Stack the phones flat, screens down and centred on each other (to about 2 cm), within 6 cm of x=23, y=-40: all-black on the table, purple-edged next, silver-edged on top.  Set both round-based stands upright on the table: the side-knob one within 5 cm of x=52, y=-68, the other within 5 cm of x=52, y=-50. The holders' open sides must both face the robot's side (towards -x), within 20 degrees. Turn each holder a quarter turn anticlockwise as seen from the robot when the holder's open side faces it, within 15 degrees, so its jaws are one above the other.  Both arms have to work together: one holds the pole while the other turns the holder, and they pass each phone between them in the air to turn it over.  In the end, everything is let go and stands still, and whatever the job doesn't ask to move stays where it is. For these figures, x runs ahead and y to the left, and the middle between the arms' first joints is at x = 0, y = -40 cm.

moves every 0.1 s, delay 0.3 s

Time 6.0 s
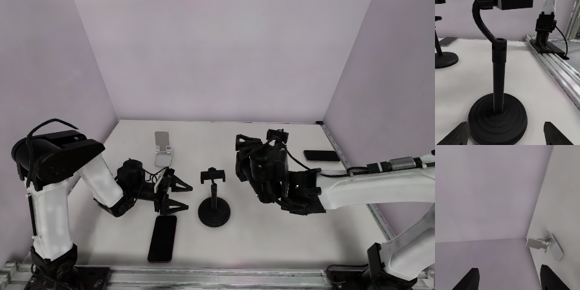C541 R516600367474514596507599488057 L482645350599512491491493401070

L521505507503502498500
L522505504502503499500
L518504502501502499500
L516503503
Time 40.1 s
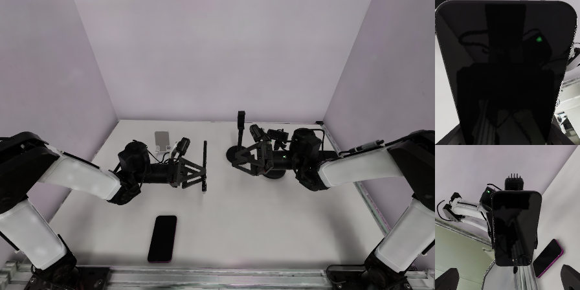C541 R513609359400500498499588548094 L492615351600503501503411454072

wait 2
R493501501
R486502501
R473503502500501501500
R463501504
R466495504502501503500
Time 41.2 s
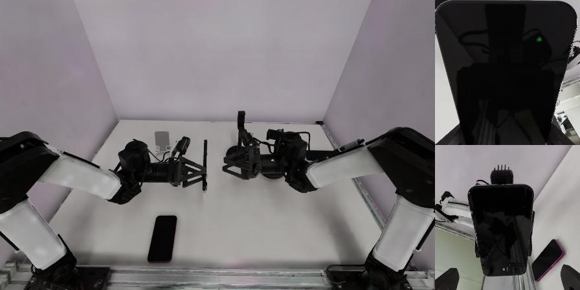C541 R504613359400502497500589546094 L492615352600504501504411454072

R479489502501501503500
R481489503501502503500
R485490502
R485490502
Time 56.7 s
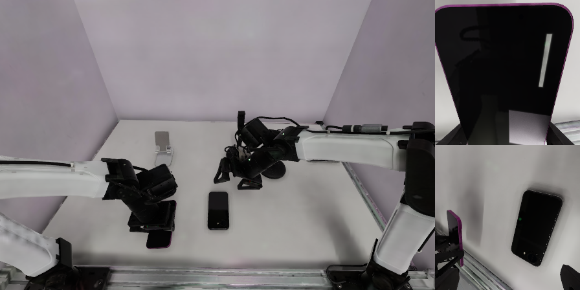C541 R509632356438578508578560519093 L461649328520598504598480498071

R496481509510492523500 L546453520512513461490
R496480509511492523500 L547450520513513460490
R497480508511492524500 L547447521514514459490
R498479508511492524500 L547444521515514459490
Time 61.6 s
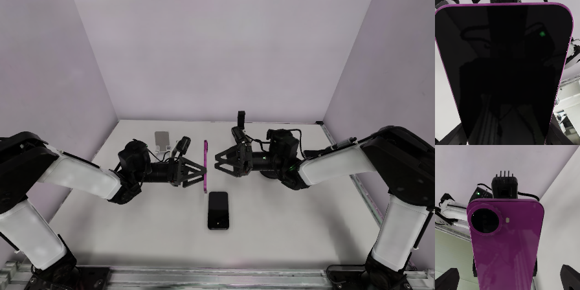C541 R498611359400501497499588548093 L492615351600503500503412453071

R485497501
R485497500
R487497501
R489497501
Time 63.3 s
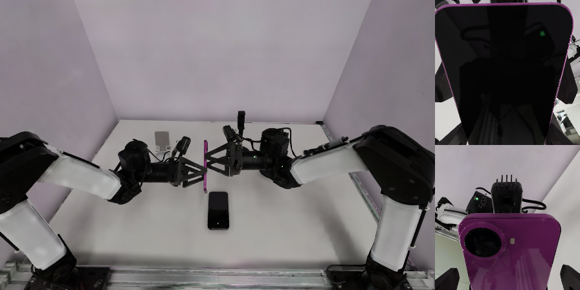C541 R493610360400501498500589546093 L492615351600503500503412453071

hold
R500499500500500500465
R500499500500500500465
R500499500500500500477
R500500500500500500489
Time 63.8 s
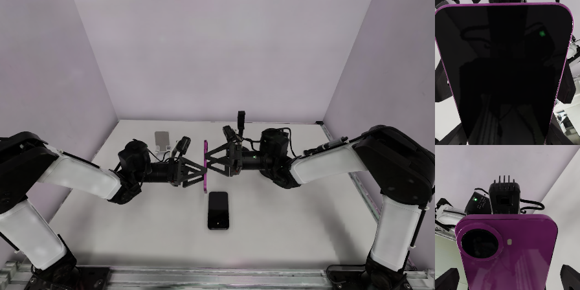C541 R493611360400501498500589546081 L492615351600503500503412453071

R500500500500500500489
R500500500500500500489
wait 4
L500500500500500500524
L500500500500500500524
L500501500500500500519
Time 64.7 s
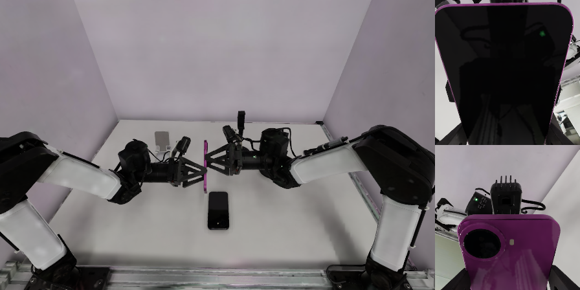C541 R492610360400501498500589546070 L492615351600503500503412453072

R500496500 L500504500
R500494500 L500506501
R500494500 L500506500
R500494500 L500506500
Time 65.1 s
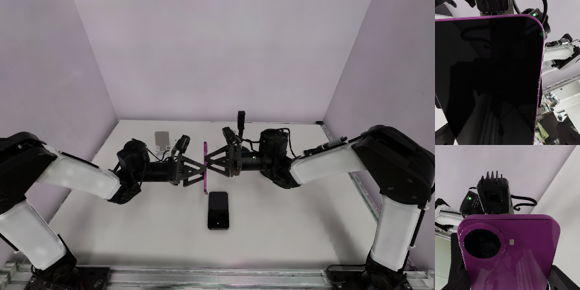C541 R492612360400503498501590544070 L492613351600502500502412452093

R500494500 L501505500
R500494500 L499505501
R500494500 L497505501
R501497500501501498490 L494505501
R502501500500502495490 L492505500
R503508499498503488490 L487505500
R504512498497504482490 L483504500
R505515497496506477490 L479500499
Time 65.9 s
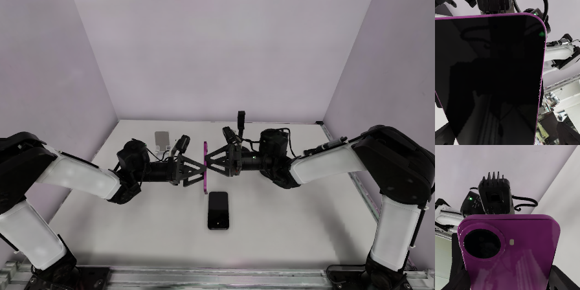C541 R492612360400503498502590544070 L492614351600502500502412452093

R506517496495506475490 L476499498
R507521495495506473490 L473499498500501501500
R509526494493505471490 L472501498501500502500
R511529493493505469490 L475501498503498503500
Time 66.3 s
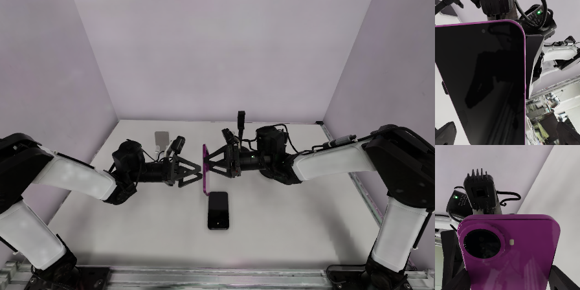C541 R492616361402519504519590540070 L487614352600503502503412453093

R513528492493505469490 L478503498503497505500
R514528491493505469490 L482506499503496506500
R515529490492505469490 L484508501502495507500
R516533490491505468490 L485511502502494507500
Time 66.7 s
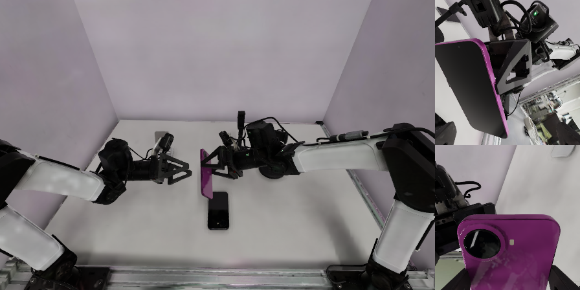C541 R492622362410543508543584533070 L479612352600503505505414448093

R517539490490505467490 L485512503501493508500
R519545489489505466490 L484513504501492508500
R521546487488505465490 L484512506501491508500
R522542487488505466490 L484513506501491507500
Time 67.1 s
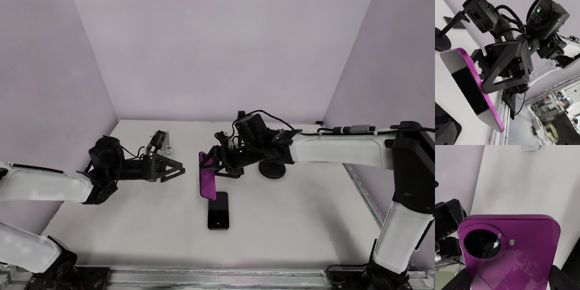C541 R493624362423562512563573526070 L475611352599506509510418443093

R522538487488506466490 L484514506501491508500
R524536486488507466490 L484514506501491508500
R526536485488507466490 L484512506502490508500
R528536483487508465490 L484512506502490507500
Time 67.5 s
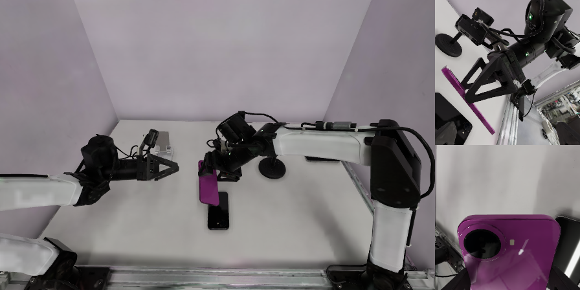C541 R493634362445583511583553518070 L471610353598510517518423439093

R530536482487508465490 L484514506501491507500
R531533483487508465490 L484514507501491507500
R533531482487508466490 L484514507501491508500
R534532481488507468490 L484513506501491507500
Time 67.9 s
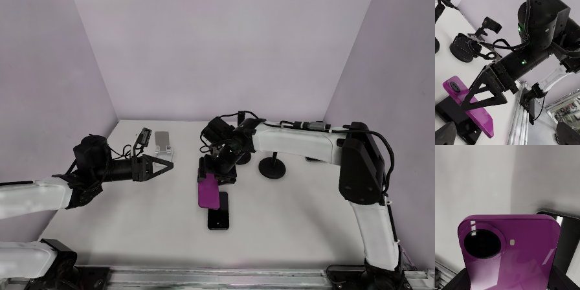C541 R493640363464593509593535510070 L468610353596512524525428436093

R535533480488506471490 L483512506502491507500
R535534480490504476490 L483513506501491507500
R531531481491503481490 L485514506500491507500
R528524483493502485490 L488514504499493506500
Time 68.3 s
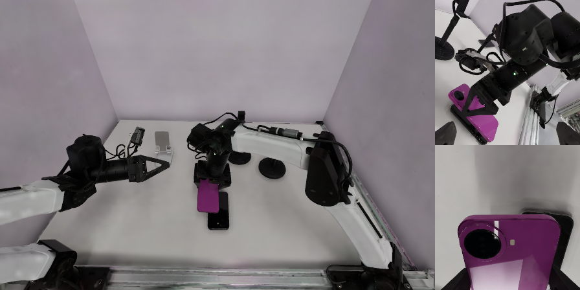C541 R494649363484599506599516503070 L464609355594515532533433434093

R525522483493501487490 L488514504499493506500
R525524484493501488490 L488514505499493506500
R522523485494500489490 L488513505499493505500
R521521486494500490490 L490512504499495504500
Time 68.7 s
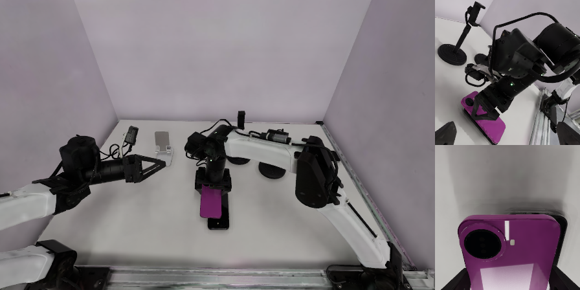C541 R496654362491600503600509500070 L461609355591517538540437433093

R519519487495500490490 L490513504499495504500
R519519487495500490490 L489512504499494505500
R520518486495500490490 L490511503499495504500
R521518485494500490490 L491510503499495504500
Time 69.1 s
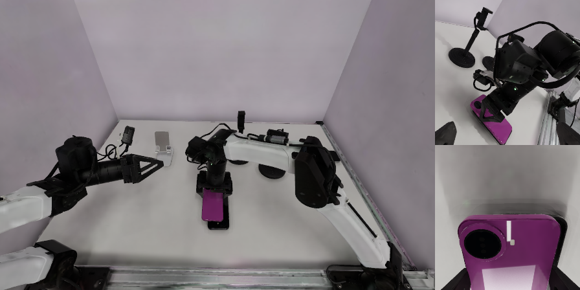C541 R497657361492600503600508500070 L458610356588518543545441433093

R521517485494500490490 L491511503498495503500
R520514486494500490490 L493513503497496503500
R520512486495500490490 L494513502496497503500
R521512485494500490490 L495512502496497502500
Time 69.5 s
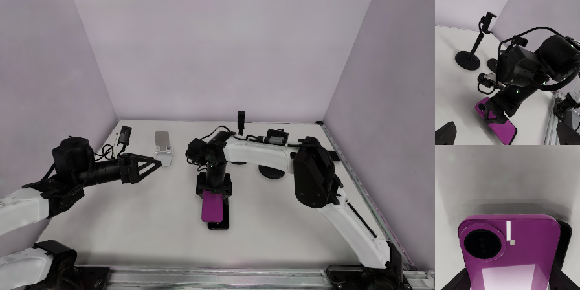C541 R497659361492600503600508500070 L457609357587518546548444432093

R521512485494500490490 L496511502496498502500
R521512485494500490490 L496510502496498501500
R519510486495500490490 L497510502496498501500
R516506489496500492490 L497509502497498501500
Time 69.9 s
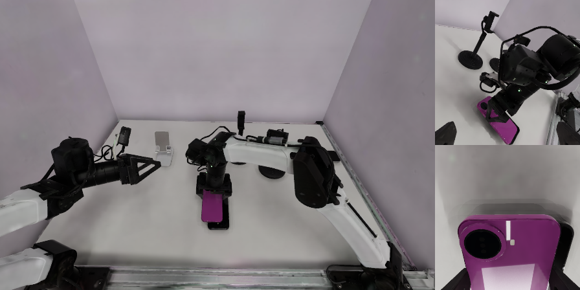C541 R497660361492600503600508500070 L456610357586519548549445433093

R513504491496500493490 L498507501497499501500
R510503494497501495490 L499504501
R507502496498501497490 L500502501
R503500499
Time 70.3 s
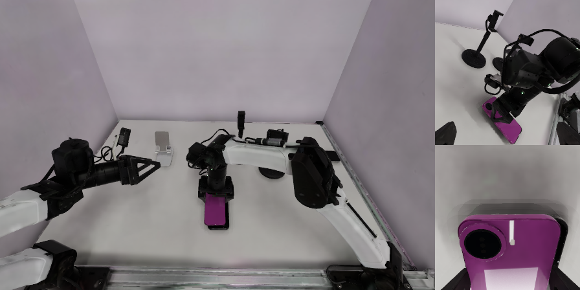C541 R500662359497600500600503500070 L455612357585521549551444435093

hold
hold
hold
hold
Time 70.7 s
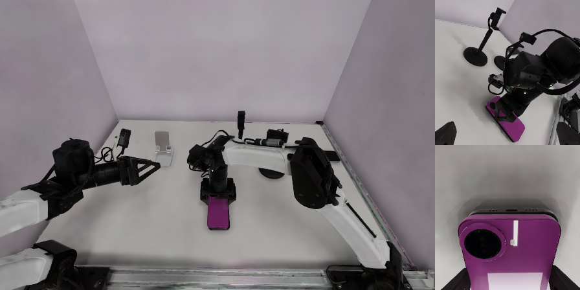C541 R502662358501600498600499500070 L455613357584522549552443436093

hold
R499499501500500500519
R499499501500500500519
R499499501500500500515
R499499501
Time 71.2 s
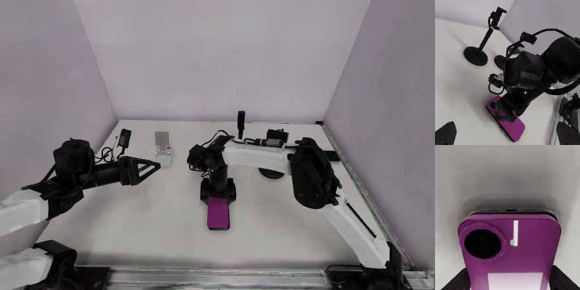C541 R502662358501600498600499500073 L455613357584522549552443436093

R499499502
R498499502
R498499502
hold
R501498500
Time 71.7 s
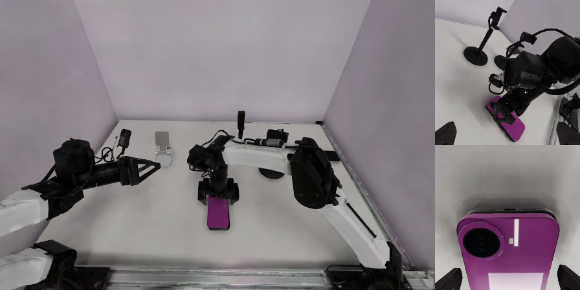C541 R502662358501600498600499500088 L455613357584522549552443436093

R502494500
R501485500
R500479500
R502471501501499501500
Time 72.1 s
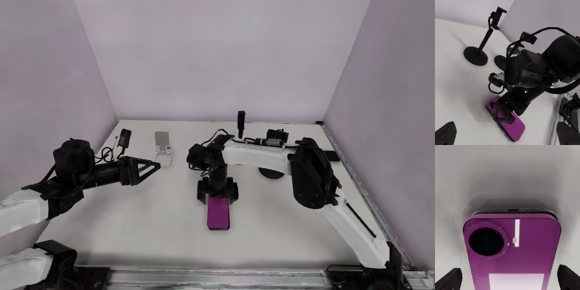C541 R501662358501600498600499500088 L455613357584522549552443436093

R505466500
R515464508505497502500
R522460516510494505500
R522466515510493505500
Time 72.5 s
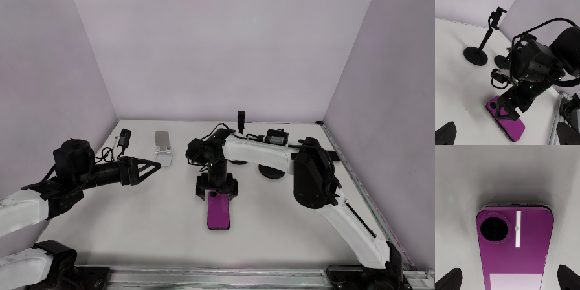C541 R501655358500600499600500500088 L455613357584522549552443436093

R523461525515492510500
R521460533519490514500
R521469529518490512500
R521466531520489513500
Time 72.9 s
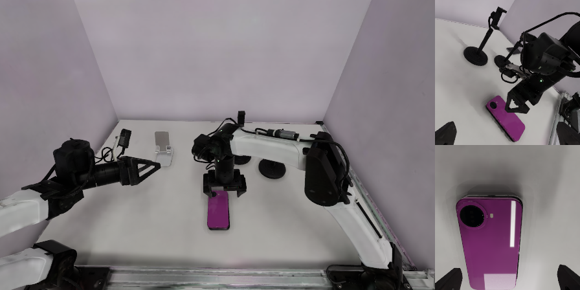C541 R508649360500600503600500503088 L455613357584522549552443436093

R520465533523488515500
R518471527520489513500
R521466526522488514500
R521463526524488515500
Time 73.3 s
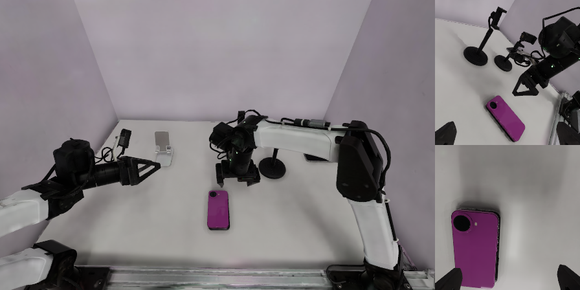C541 R518643365492599514599506511088 L455613357584522549552443436093

R519469521522489513500
R521464519523489513500 L508500502501499501500
R521462519525488514500 L516501503502498502500
R519468514522489512500 L517501505503497502500
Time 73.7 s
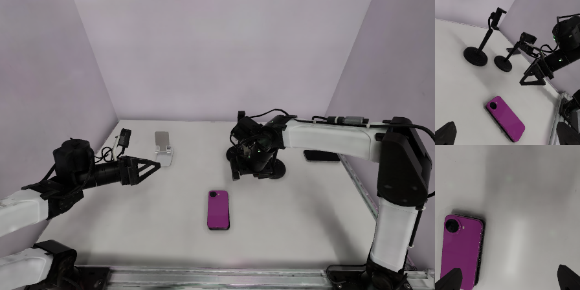C541 R528638368482595526597513520088 L455612358584522549552443436093

R520464513522489513500 L525500508504494502500
R516460512523488514500 L530499514506491503500
R515465508521488513500 L531497514507490502500
R514463506521488512500 L533496517508489502500
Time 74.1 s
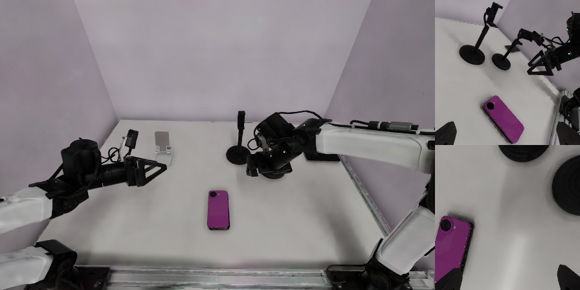C541 R537631370473588539595517528088 L460614357585524548552445435093

R511461506522487512500 L531494520509486502500
R512462505522487512500 L535493522509486502500
R513461505522487512500 L538492520510486502500
R512458506523487512500 L536492521510486502500
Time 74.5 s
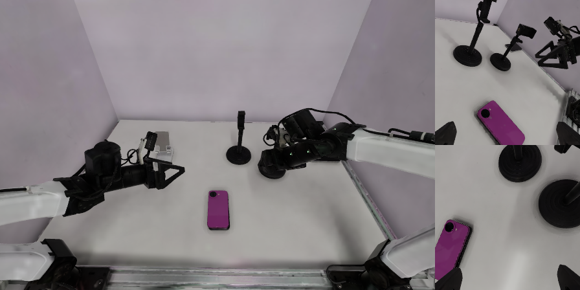C541 R545624371463579549591520537088 L473616359582526552557450435093

R510458506523487511500 L535493521510486502500
R508459507523486511500 L535493520510486503500
R508460508524486511500 L536494519511486503500
R508461509524486510500 L535494517510487504500
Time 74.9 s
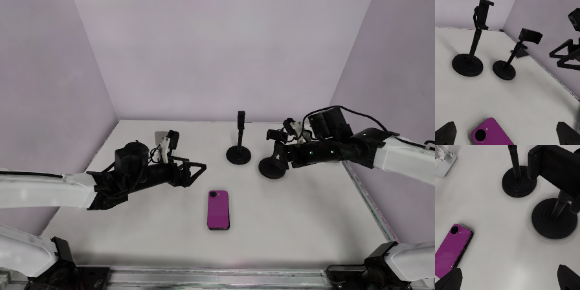C541 R553616371454568557587522545088 L488616363577526559564457436093

R507461510524486510500 L535495517510487504500
R507460511525485510500 L535496517510487505500
R507460512525485510500 L535497517510488505500
R508463514526485510500 L535500516509488506500
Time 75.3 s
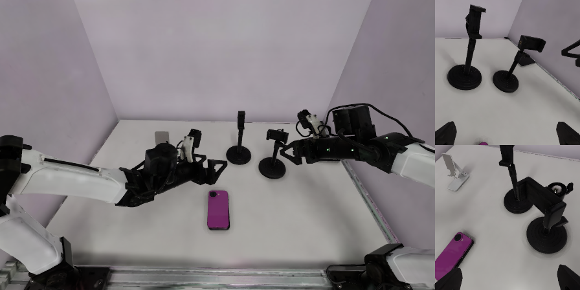C541 R559609374445556562582522553088 L502616367571524566570463439093

R508463515526484510500 L535501515509488506500
R508465516527484509500 L535501514509488506500
R510469518526484508500 L535503513508489507500
R511473519527483508500 L535505513508489508500
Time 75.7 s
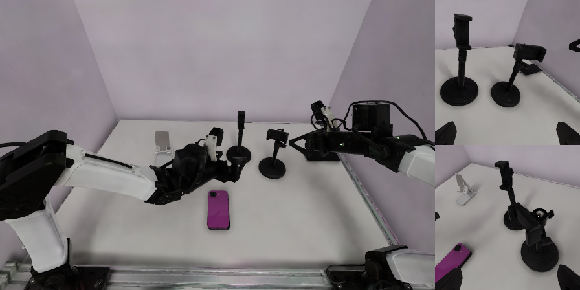C541 R565602379437542565577521561088 L517615371564520574576470442093

R512474519526484508500 L533507513507489509500
R505477511523486505500 L519508509505491509500
R504476507522487504500 L515511507504491510500
R503476505522487503500 L513511506503492510500
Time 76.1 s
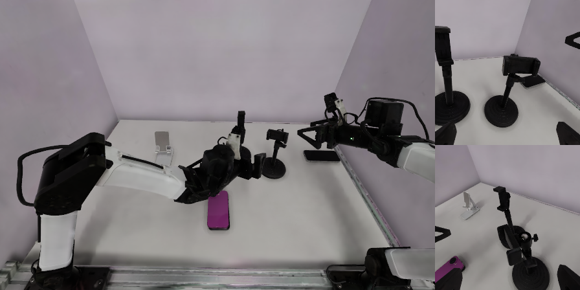C541 R571598387429527565570519569088 L531614375558515580580476446093

R508479507521489503500 L517508507504492509500
R509483507518491503500 L515511505503494509500
R505481504517492502500 L510514503502494509500
R503480501516492502500 L507513503502495509500
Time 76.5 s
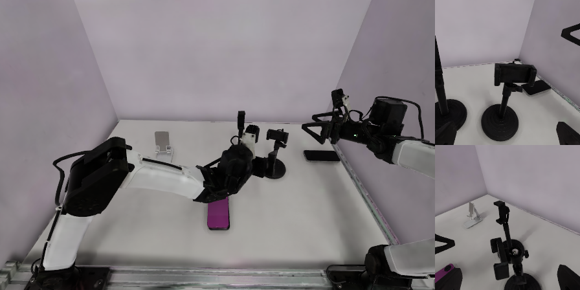C541 R574596392423516562564514575088 L539613377553513584584480450093

R503481500514493502500 L505511503502495508500
R504483500513494501500 L505510502501496507500
R504483500513495501500 L505510501501496507500
R504483500513495501500 L505511501501496507500
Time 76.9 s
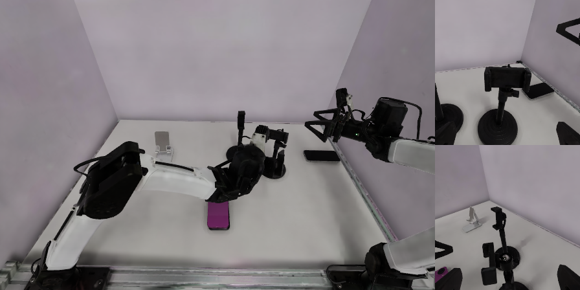C541 R576595394420509560561510579088 L543615379550513585586483452093

R504483500512495501500 L505511501501497507500
R503484498511496500500 L502512500501497507500
R501484497510496499500 L499512500500498507500
R500484496510497499500 L497511499500498507500
